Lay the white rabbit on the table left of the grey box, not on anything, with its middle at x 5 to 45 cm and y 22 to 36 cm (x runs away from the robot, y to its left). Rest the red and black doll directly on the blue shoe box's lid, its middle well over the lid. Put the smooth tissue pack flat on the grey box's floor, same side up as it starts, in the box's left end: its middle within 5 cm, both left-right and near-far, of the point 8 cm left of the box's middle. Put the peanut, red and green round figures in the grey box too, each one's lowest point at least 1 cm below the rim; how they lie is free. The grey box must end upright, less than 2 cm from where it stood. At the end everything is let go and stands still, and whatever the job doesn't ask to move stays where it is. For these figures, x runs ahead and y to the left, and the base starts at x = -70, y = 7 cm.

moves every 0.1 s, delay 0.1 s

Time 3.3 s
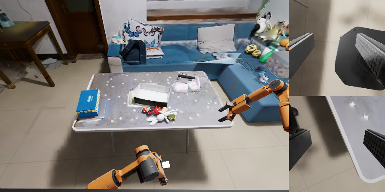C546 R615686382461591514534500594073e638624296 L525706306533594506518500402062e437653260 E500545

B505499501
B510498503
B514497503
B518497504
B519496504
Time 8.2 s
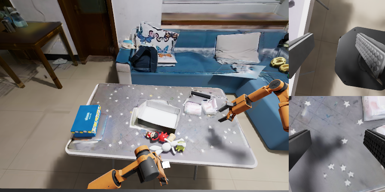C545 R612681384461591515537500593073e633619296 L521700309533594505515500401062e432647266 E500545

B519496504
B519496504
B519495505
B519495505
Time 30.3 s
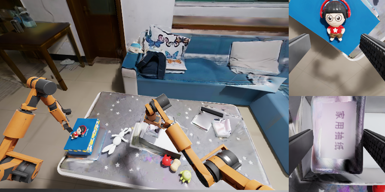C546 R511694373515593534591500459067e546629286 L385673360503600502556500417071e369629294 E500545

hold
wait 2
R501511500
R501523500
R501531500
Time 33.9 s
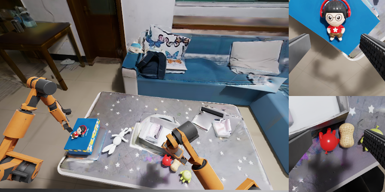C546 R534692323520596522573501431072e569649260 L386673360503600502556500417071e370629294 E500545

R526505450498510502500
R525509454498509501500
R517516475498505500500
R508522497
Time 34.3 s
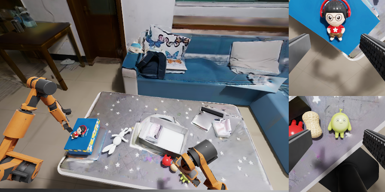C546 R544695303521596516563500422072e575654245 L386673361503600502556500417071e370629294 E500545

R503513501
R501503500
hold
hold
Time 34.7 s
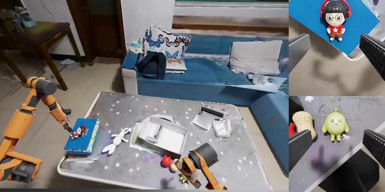C546 R546700303521596516562499421072e578654241 L386673360503600502556500417071e370629294 E500545

R503508503
R506517507
R509527509
R511533511
R508527508
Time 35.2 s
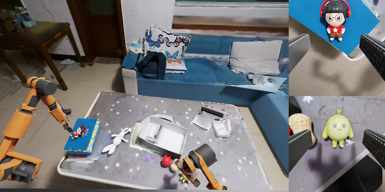C546 R548708306521596517562500422072e580654240 L386673360503600502556500417071e370629294 E500545

R505520504
R504517502
R504515502
R502508501500500500494
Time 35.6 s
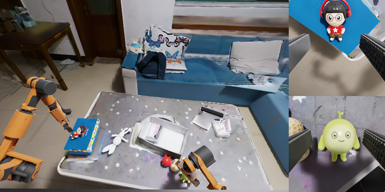C546 R551717309521596516562500421072e583655239 L386673360503600502556500417071e370629294 E500545

R501502500500500500494
R500501500500500500489
R500500500500500500489
R500500500500500500489
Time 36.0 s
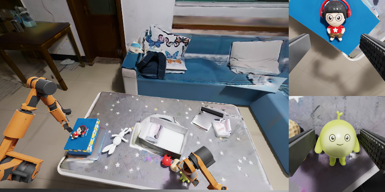C546 R551718309521596516562500421062e584655239 L386673360503600502556500417071e370629294 E500545

R500500500500500500489
R500500500500500500494
R500489500500500500494
R500478500500500500494
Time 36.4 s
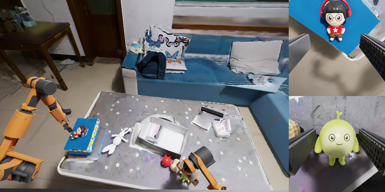C546 R551718308521596516562500421061e583655239 L386673360503600502556500417071e370629294 E500545

R500461500500500500504
R499446502
R488454522501495500500
R480468538500489500500
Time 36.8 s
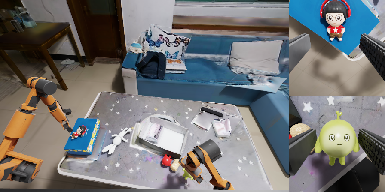C546 R551701310521596516563499423061e581654246 L386673361503600502556500417071e370629294 E500545

R475483548500486501500
R472495553500485500500e482487540
R471498556501485500500e481485539
R470498555501485501500
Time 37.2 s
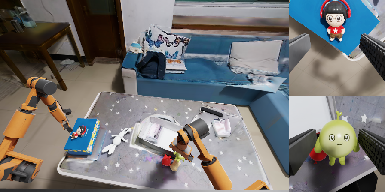C546 R540695331517596520578499438061e574649264 L386673360503600502556500417071e370629294 E500545

R471503554500485500500
R473507551500486500500
R482523535500491500500
R492540517500496500500
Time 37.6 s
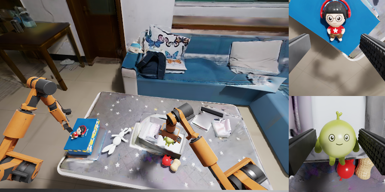C546 R530698353512596524590500456061e569642278 L385673360503600502556500417071e369629294 E500545

R496541505
R500536501
R500527499
R500519499
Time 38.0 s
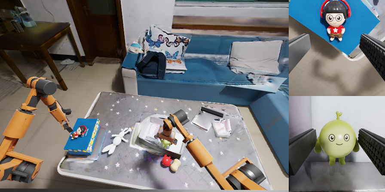C546 R528714356511597524591500458061e569642278 L386673361503600502556500417071e370629294 E500545

R501509500500500500514
R500500500500500500511
R500499500500500500508
hold
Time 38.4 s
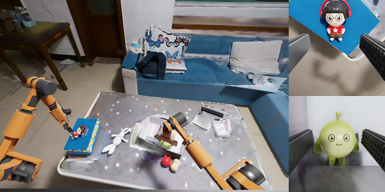C546 R528717356511597524591500458070e569643277 L386673361503600502556500417071e370629294 E500545

hold
hold
R500489500
R500478500
R500461499
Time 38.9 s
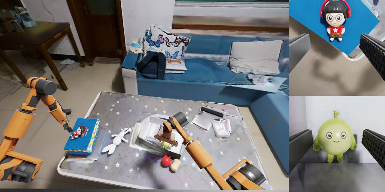C546 R528715355511597523591499458070e569643277 L386673360503600502556500417071e369629294 E500545

R500447499
R506456478500506500496
R511468458500512500500
R514485447500515499494
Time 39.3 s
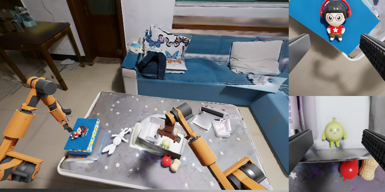C546 R529696349512597523588500452068e568643277 L386673360503600502556500417071e370629294 E500545

R515497442500516499493
R516504444500515500489
R516508446499515500491
R512516471499508500500
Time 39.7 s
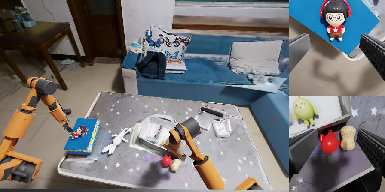C546 R535694325517597519574500433055e569649262 L386673360503600502556500417071e370629294 E500545

R506523494
R503514501
R501503501
hold
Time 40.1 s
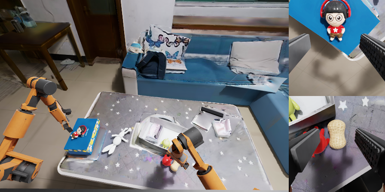C546 R538700321519596519571500430053e571651255 L386673360503600502556500417071e370629294 E500545

hold
R501508501
R503517504
R504526506
R506531507
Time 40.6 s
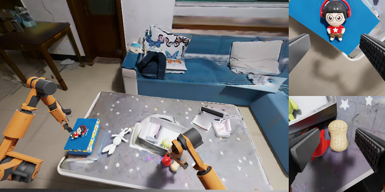C546 R538705323518597519571500430053e572652255 L386673360503600502556500417071e370629294 E500545

R505525506
R504519504
R504516503
R503515502
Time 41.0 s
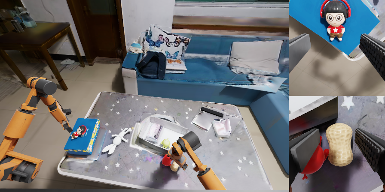C546 R540715325518597519571500430053e575652253 L386673360503600502556500417071e370629294 E500545

R501508502500501500494
R500500500500500500494 B500500500
R500500500500500500489
R501497498499501500489
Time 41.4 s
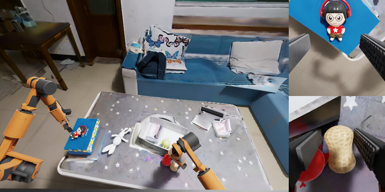C546 R540717326518596520571501429046e575652253 L386673360503600502556500417071e370629294 E500545

R500496499500500500489
R500499500500500500489
R500500500500500500489
R500500500500500500494
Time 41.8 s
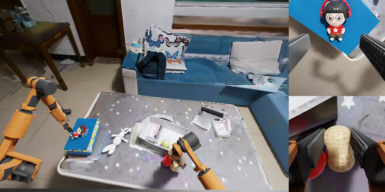C546 R540717325518597519570501429035e575652253 L386673360503600502556500417071e370629294 E500545

R500500501500500500494
R500500500500500500494
R500500500500500500514
R500499500500500500513
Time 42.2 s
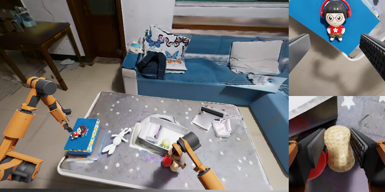C546 R540717325518597519570501429036e575652252 L386673360503600502556500417071e370629294 E500545

R500501500503499503510
R500502502505497505500
R502503501506497506500
R502503500506497506500
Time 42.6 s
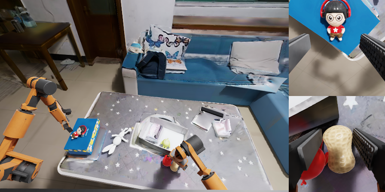C546 R540718326513596524572508431046e578653249 L386673360503600502556500417071e370629294 E500545

R501501499503498503494
R501500500501500501494
R500500500500500500489
R500500500500500500489
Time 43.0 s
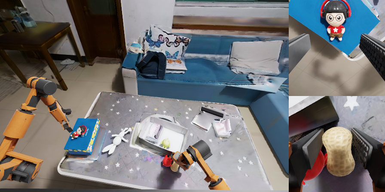C546 R541718326508595529573514433039e583654245 L386673360503600502556500417071e370629294 E500545

R500500500500500500489
R500499500500500500489
R500499500500500500494
R500500500500500500494
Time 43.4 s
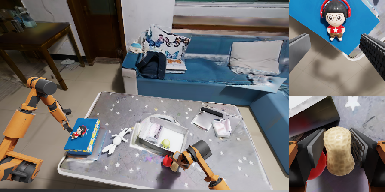C546 R541718326508595529573514433035e583654245 L386673360503600502556500417071e370629294 E500545

R500500500500500500494
R500500500500500500504
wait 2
R500490500
R500480500
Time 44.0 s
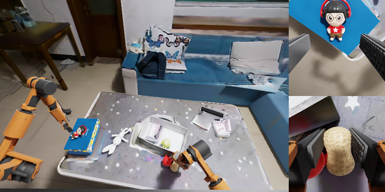C546 R541717326509596528573513433035e583654245 L386673360503600502556500417071e370629294 E500545

R500464500
R500451501
R501455518499496498500
R502463535498492497500
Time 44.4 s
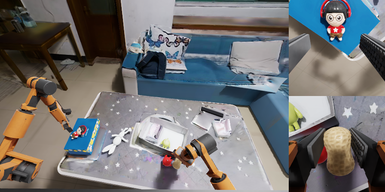C546 R542702326509596527574512434035e581653251 L386673361503600502556500417071e370629294 E500545

R503479548498489496500
R503494556497487495500
R504505554497488495500e494482542
R504512550497489495500e494483535
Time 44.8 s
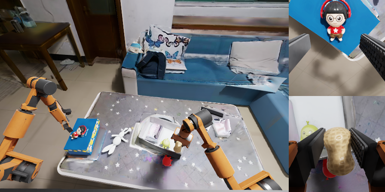C546 R543695347511596525585504448035e580647271 L385673360503600502556500417071e369629294 E500545

R501526530498493498500
R501539512
R501539503
R500533500
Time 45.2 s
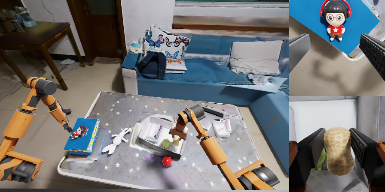C546 R544707359511596524589501455035e578644278 L386673361503600502556500417071e370629294 E500545

R500523500
R500517499
R500509499500500499517
R500501500500500499517
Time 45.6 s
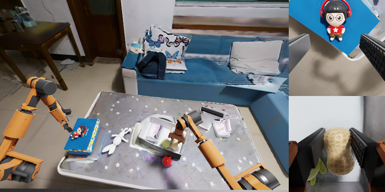C546 R544716359511596524589501455037e579645276 L386673361503600502556500417071e370629294 E500545

R500499500500500500513
hold
hold
hold
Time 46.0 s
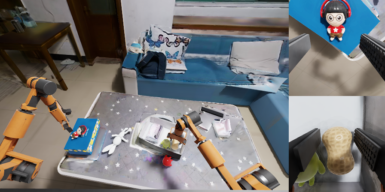C546 R544717358512597523589500455050e578645276 L386673360503600502556500417071e370629294 E500545

R500490500
R500481500
R500465500
R500451499
R490454487500506500500
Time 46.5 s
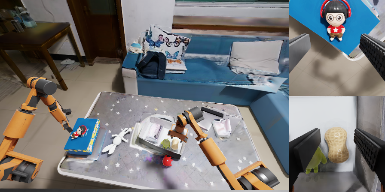C546 R544703357512597523589499455050e576644277 L386673360503600502556500417071e370629294 E500545

R481463473500513500500
R473479463501517500509
R468494455500519500509
R466498452499519500511
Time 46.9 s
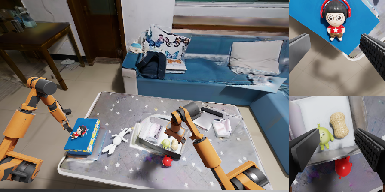C546 R535693346517596521577500437055e568643275 L386673360503600502556500417071e370629294 E500545

R467499453500520500507
R469504457500519500509
R472509459500517500506
R487514479500508500500e496502490
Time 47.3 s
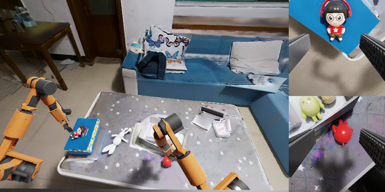C546 R522693327522596515555501416065e554644265 L386673360503600502556500417071e370629294 E500545

R500519497e512504503
R504512503
R502503500
hold
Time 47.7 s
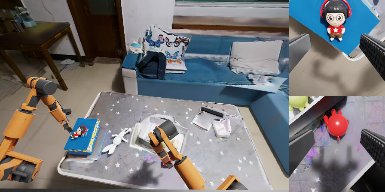C546 R521700323523596513551499414067e554645263 L386673360503600502556500417071e369629294 E500545

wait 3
R502509501500499501500
R504518502500497500500
R506527502500496500500
R508533502500495500500
